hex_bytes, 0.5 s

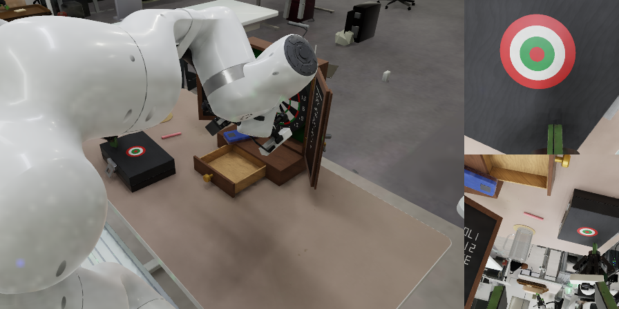R -21 433 756, -37 69 62, -68 26 -69, 72. L -373 640 963, 1 100 5, -36 5 -93, 0. Camera 720, 0 58 82, 100 0 0

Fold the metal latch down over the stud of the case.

8008008008008008001E48B09597BE9FE7DE3CAFFF
